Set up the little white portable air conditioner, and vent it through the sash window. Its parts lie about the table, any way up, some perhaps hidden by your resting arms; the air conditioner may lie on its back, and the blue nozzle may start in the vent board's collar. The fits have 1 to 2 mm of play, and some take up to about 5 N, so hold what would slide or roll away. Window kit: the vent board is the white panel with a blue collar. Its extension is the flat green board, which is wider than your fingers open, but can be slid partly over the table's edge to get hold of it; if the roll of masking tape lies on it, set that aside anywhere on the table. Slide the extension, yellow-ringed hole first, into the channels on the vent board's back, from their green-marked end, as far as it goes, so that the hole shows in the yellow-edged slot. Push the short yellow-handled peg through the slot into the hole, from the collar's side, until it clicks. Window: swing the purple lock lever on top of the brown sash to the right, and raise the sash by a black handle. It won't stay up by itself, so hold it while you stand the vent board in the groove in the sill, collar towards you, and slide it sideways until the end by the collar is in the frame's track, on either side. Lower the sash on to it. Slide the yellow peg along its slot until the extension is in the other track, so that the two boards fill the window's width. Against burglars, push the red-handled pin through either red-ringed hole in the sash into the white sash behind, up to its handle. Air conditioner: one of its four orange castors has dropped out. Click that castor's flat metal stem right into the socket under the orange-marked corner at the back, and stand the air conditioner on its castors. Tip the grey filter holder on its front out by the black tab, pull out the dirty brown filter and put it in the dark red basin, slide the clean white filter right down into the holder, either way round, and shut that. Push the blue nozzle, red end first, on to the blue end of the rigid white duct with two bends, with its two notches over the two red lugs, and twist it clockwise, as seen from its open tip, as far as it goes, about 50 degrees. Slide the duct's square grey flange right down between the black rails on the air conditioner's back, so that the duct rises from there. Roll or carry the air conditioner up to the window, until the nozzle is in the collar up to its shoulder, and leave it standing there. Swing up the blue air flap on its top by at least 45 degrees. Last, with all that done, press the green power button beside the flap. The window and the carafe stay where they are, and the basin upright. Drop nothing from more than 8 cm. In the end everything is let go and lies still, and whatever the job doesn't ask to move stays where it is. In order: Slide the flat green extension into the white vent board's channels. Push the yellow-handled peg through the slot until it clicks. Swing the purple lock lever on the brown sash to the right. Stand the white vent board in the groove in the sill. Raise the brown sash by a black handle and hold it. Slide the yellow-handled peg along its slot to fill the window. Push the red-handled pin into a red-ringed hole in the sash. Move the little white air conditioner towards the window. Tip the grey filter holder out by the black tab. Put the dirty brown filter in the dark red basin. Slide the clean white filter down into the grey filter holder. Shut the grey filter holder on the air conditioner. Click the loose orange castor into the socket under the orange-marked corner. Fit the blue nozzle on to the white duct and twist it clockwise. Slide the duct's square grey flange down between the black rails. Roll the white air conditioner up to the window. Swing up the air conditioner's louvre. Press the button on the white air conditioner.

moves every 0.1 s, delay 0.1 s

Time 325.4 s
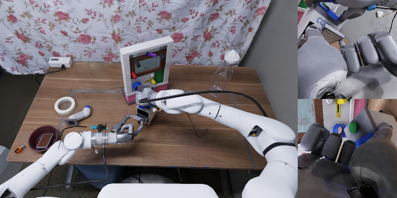C554 R504698391532576557586501450070e599640311 L486699366548480586588502452052e388660265

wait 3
L500500500
L501500500499500501490
L502499500498500502490
L502499500
hold
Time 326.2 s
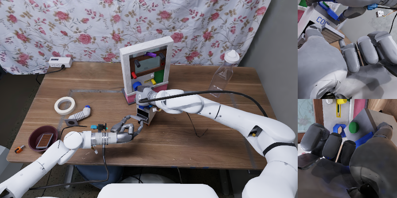C554 R504698391532576557586501450070e599640311 L486699365548482586588503452052e387659265

hold
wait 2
L501502502
L502505503
L502507503
L502507502
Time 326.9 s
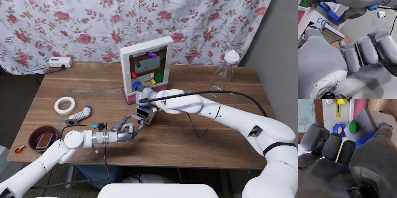C554 R504698391532576557586501450070e599640311 L487700366548482586588503452052e388660266

L502507502
L502509502
L500500500500500500490
L500500500
hold
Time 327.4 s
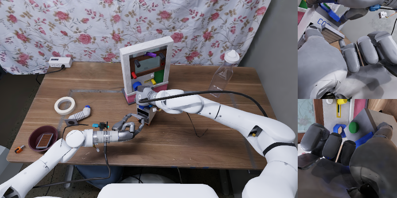C554 R504698392532576557586501450070e599640311 L487700368548480586588503452052e389661267

hold
L500500499
L499498498
L498496497
L498495497
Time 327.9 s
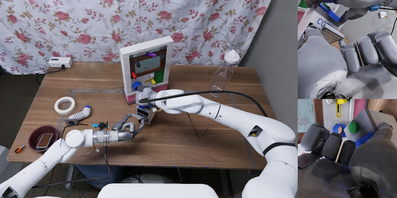C554 R504698391532576557586501450070e599640311 L487699367548481586588503452052e389660266

L499497498
hold
hold
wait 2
L500501500498500501490
L500501500497500501490
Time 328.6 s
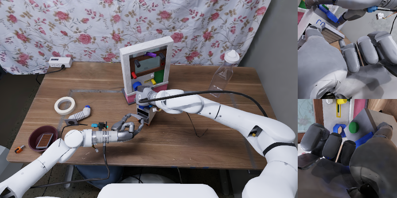C554 R504698391532576557586501450070e599640311 L487698367548482586588503452052e388659266

L501500499498500502490
L501499500498500502490
L500499500498500502490
L500500500497501501490
L500499500497501501490
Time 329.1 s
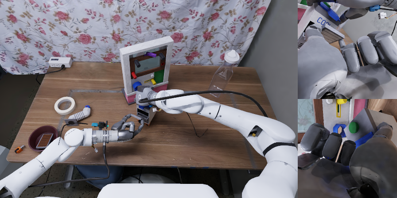C554 R504698391532576557586501450070e599640311 L487699366548487587588503452052e386657266

hold
hold
hold
hold
L501503502
L502506503
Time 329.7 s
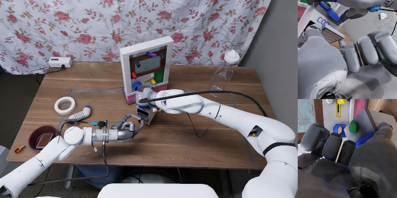C554 R504698391532576557586501450070e599640311 L487699367549489587587503451052e386657267

L502508503
L502507501
L502509501
L500500500500500500490
L500500500
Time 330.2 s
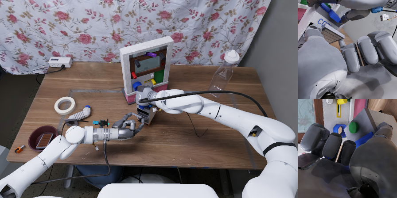C554 R504698392532576557586501450070e599640311 L488699368549487586587503451052e387659268

hold
hold
L500500499
L500499499
L499498498
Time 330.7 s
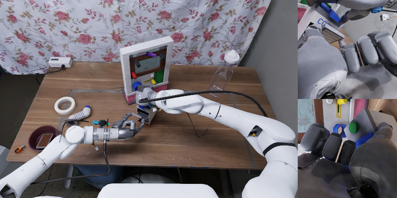C554 R504698391532576557586501450070e599640311 L488699368549488586587503451052e387658268

L498497498
L499498498
hold
hold
hold
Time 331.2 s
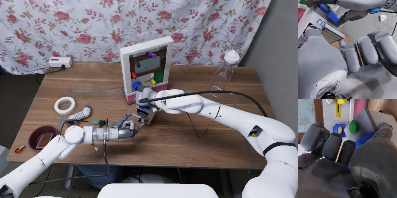C554 R504698391532576557586501450070e599640311 L487698368549488586587503451052e386657267

hold
L501499499502499501490
L502498498504497503490
L503498497505497503490
L504498496504498503490
L503498496504497503490
L503497496504497503490
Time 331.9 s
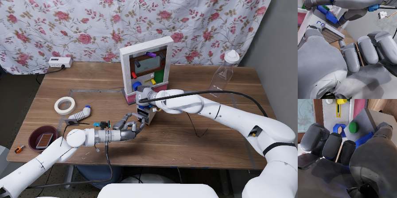C554 R504698391532576557586501450070e599640311 L488697367545484588589510456052e385656266

L504498496504498503490
L504499497504498503490
L504499501502499502490e499497504
L505500504e500498507
L504500506
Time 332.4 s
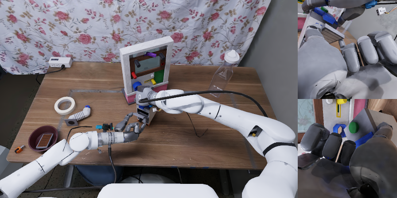C554 R504698391532576557586501450070e599640311 L490696367543481588590516460052e385655265

L504500507
L504501507
L504501506
L503501504
L502501501e499498504
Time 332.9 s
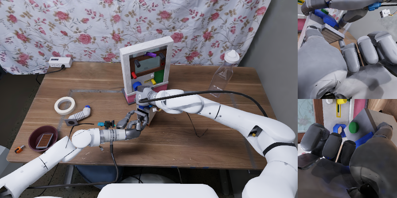C554 R504698391532576557586501450070e599640311 L491696370543481588590517460052e386656267

Le499497504
hold
hold
hold
L501502500501499500490
L502504501
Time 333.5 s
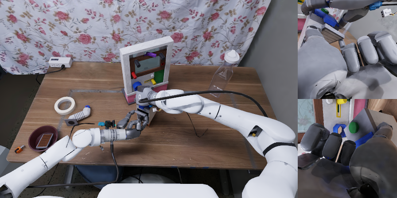C554 R504698391532576557586501450070e599640311 L492697370543481588590517460052e386656268

L502503500
L500502500
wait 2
L500502500
L500503500
L500503500
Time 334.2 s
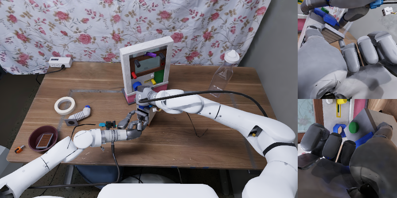C554 R504698391532576557586501450070e599640311 L492697370542480588590517461052e386656268

L500503500
L500503500
L500503500e498496505
L501502500e498495506
L500502500
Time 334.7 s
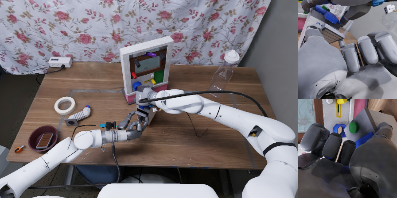C554 R504698391532576557586501450070e599640311 L492699370542480589591517461052e386656268

L500502500
L499503500
L499504500
L500504500
L500500500
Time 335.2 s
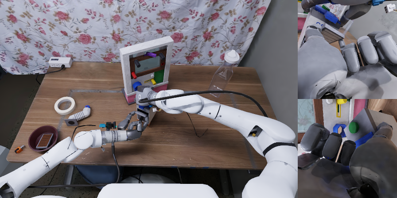C554 R504698391532576557586501450070e599640311 L492699370542480588590517461052e386656269

L500500500
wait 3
L499500499
L497500497501500500490
L497500495
L497501494
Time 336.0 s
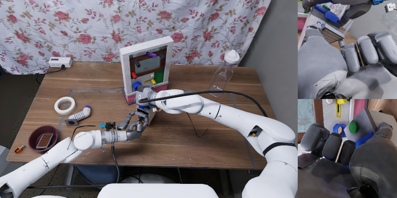C554 R504698391532576557586501450070e599640311 L491699370542480588590517461052e386655269

L497502494
L497502494501500500490
L497503494
L497503494e497495501
L497503495501500500490e497494501
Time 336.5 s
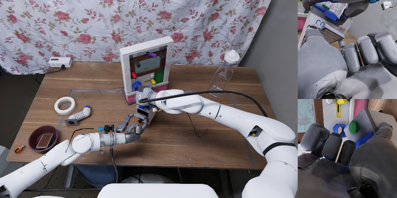C554 R504698391532576557586501450070e599640311 L490700367542478588591517461051e385654268

L498504494
L498504494
L497505494
L497506494500501499490
L497506494
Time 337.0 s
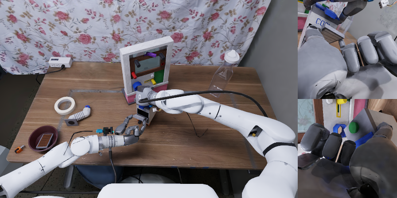C554 R504698391532576557586501450070e599640311 L489700365542477588591517461051e384652267

L497507494
L498506494500500500490
L498505495
L499504497
L500503498
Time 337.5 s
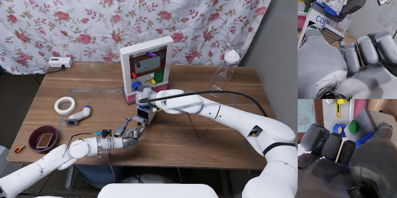C554 R504698391532576557586501450070e599640311 L488701364542476587591517461051e383652266

L500503499
L500503499
L500502499
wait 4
L501500499
hold
L502500499
L502500499
L502500499
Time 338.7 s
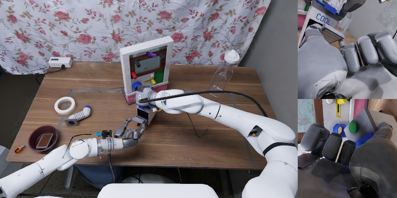C554 R504698391532576557586501450070e599640311 L488702363542476587590517461051e383652266

L502499499
L502499499
L502499499
L502499499
L502499499
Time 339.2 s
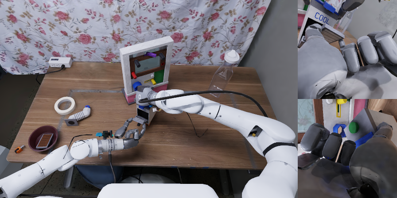C554 R504698391532576557586501450070e599640311 L489702363542476587590517461051e384653266

L502499499
L502499499
L503499499
L503499499
L500500500
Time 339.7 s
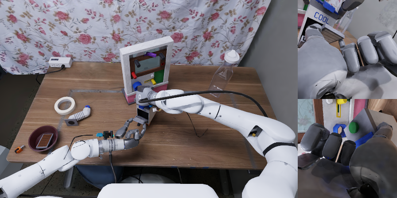C554 R504698391532576557586501450070e599640311 L489703363542476588591517461051e384653266

hold
hold
hold
hold
L500500501499501499490
L499501502499502498490
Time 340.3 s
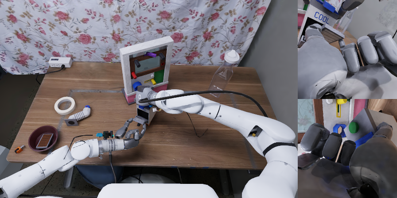C554 R504698391532576557586501450070e599640311 L489703363542476588591517461051e384653266

L498501503499502497490
L498502503498502497490
L498502503498503497490
L498502503499503497490
L498502503499502497490
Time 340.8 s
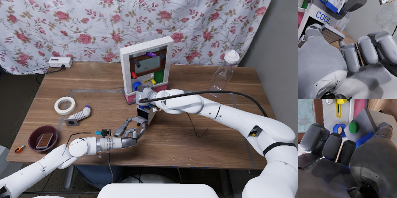C554 R504698391532576557586501450070e599640311 L488703364545476586590512457051e385655268

L499502503498502497490
L499502503498502498490
L499502503499502498490
L499502503499502498490
L499503503499502497490
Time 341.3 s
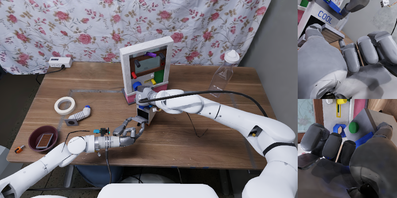C554 R504698391532576557586501450070e599640311 L488704365547477585588507454051e387658269

L499502503499502497490
L499502503e503502507
L500501502
hold
hold
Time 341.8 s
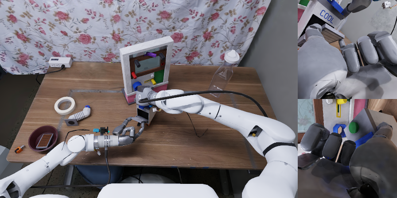C554 R504698391532576557586501450070e599640311 L487706366548476585588504452051e389659271

hold
L500502502
L501504503
L501504503
L501504503
L502505504
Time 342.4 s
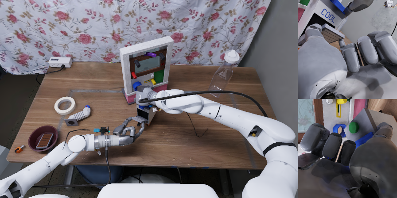C554 R504698391532576557586501450070e599640311 L488707367548476585588503452051e390660272

L501504503
L501504503
L502505504
L501504503
L501503503
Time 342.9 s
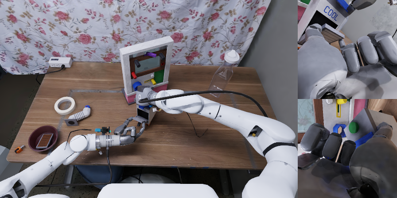C554 R504698391532576557586501450070e599640311 L488709368548476585588503452051e391662273

L502504504
L502504503
L502504503
L502505504
L501503503
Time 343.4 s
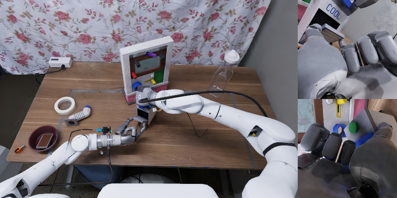C554 R504698391532576557586501450070e599640311 L489711369548476585588504452051e393664274

L501503503e502499507
L502505504e503500508
L502504503
L501501501
hold
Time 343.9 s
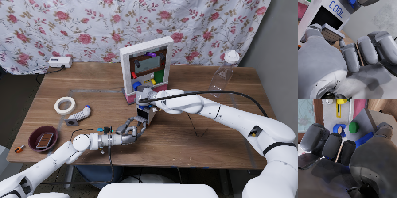C554 R504698391532576557586501450070e599640311 L490713370548476585588504452051e394664276

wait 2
L500501501
L501502502
L501503502
L500500500
L500500500
hold
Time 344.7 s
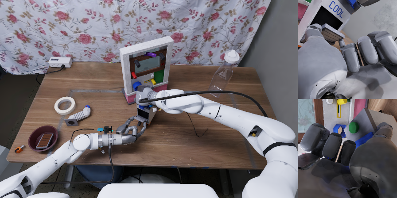C554 R504698392532576557586501450070e599640311 L490713371548476585587504452051e395665276

hold
L500500500500500500515
L499500500500500500515
L499500501500500500515
hold
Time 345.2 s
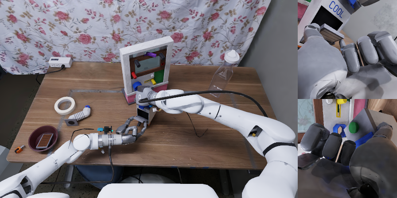C554 R504698391532576557586501450070e599640311 L490713371548476584587504451059e394665276

hold
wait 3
L492502488
L486506475
L485510472
L496501482498499500500
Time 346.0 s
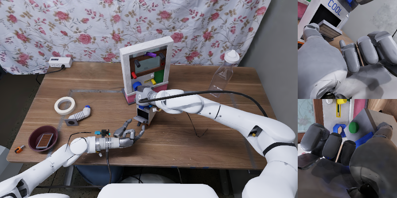C554 R504698391532576557586501450070e599640311 L487714366548476584587504452061e392663274

L506490491497497499500
L522475505496495498500
L534468514494495498500
L539468514495496501500
L537474510497496504500
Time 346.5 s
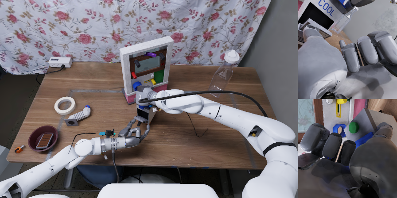C554 R504698391532576557586501450070e599640311 L495708366541483590591499458061e389660272

L530482505498497504500
L532487500497498507500
L535493498496497511500
L535491495497498510500
L536493493497498512500e515506526
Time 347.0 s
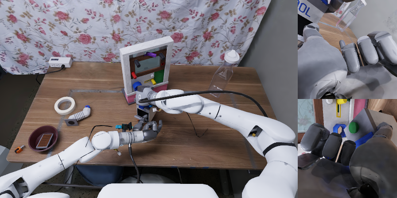C554 R504698391532576557586501450070e599640311 L510703368536495593593509464061e392661277

L537497493497497516500e524509536
L528493493499499509500
L515496494502501509500
L500511497502500515500
L489516495504501518500e502488521
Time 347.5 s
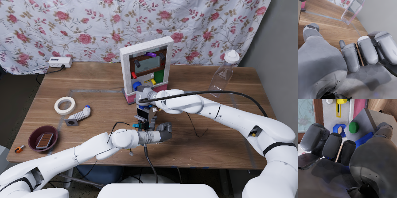C554 R504698391532576557586501450070e599640311 L520704366533505594590529467061e399663288

L480517494507502517500e493480518
L482513498505501512500
L481515496504502512500
L476516497507502514500
L480516496504501511500e494483511
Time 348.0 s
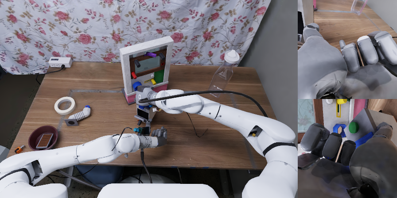C554 R504698391532576557586501450070e599640311 L512711364533504594579553470061e398658294

L481518493503501511500e496481515
L476516498507503515500
L480514498505502512500
L482516495503501511500
L481514497505501511500e502486515
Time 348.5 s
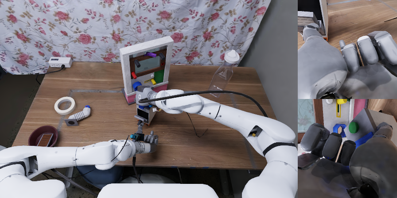C554 R504698391532576557587501450070e599640311 L502719363535503594566570473061e397652298

L481514497504502511500e503484517
L489508498502502507500
L490506500503501506500
L490506500503500506500
L489509498502500506500e506490513
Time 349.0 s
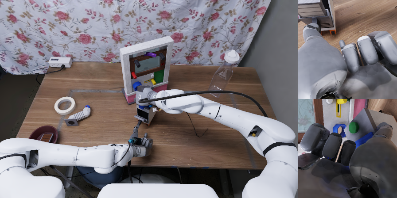C554 R504698391532576557587501450070e599640311 L495724362536502593555580477061e398648303

L492506499502501505500e506489515
L493503502503501505500
L493503502503501504500
L494505499502501504500
L493506499501500504500e507490513
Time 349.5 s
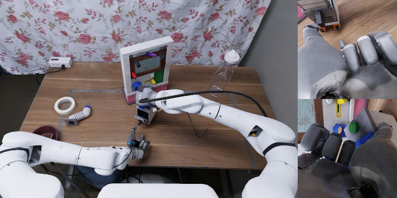C554 R504698391532576557587501450070e599640311 L491727362537502593549585479061e400645307

L495503499e508487515
L498498503
L499498503
hold
hold
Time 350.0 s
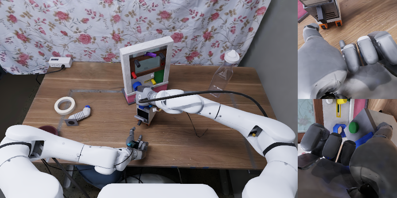C554 R504698391532576557587501450070e599640311 L490728361536502593546586480061e402642310

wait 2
L501499503500500501460
L503498507500500501460
L504496510501500500462
L505495512501500500482e509487515
L505496511e511484517
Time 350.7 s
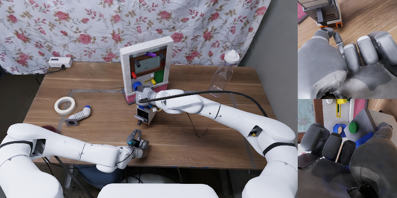C554 R504698391532576557587501450070e599640311 L491728363536503593546587479001e403641312

L506493514
L504494513
L504497510
L505496510
L505495511e507491509
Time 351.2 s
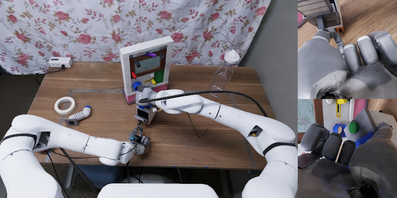C554 R504698391532576557587501450070e599640311 L493727368537503593545587479000e407637317

L506494511e508490510
L506492514
L506491515
L506490516
L506489516
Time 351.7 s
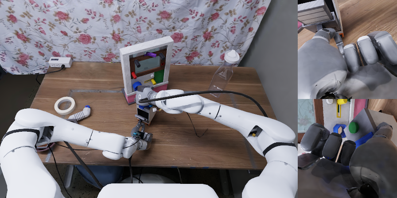C554 R504698392532576557586501450070e599640311 L496725372537504593545587479000e409634320

L504491513
L503494510
L503496509
L503497509
L503497510
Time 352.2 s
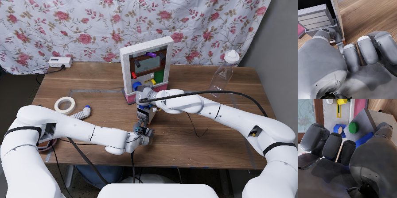C554 R504697392532576557586501450070e599640311 L498722376537503593545587479000e411633322

L503497509
L501497507
L500497505
L500497504
L500497504
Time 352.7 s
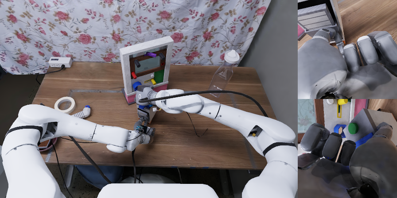C554 R504697392532576557586501450070e599640311 L499722378537503593545587479000e412632322

L500497504
L500497503
L500497503
L499499502
L499500500
hold
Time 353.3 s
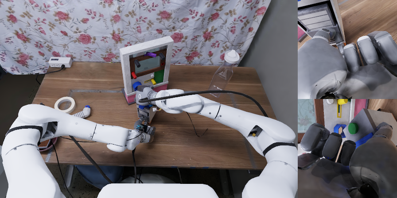C554 R504697392532576557586502450070e599640311 L499721379537502593545587480000e412632322

L500501501
L501501502
L501501502
hold
hold
hold
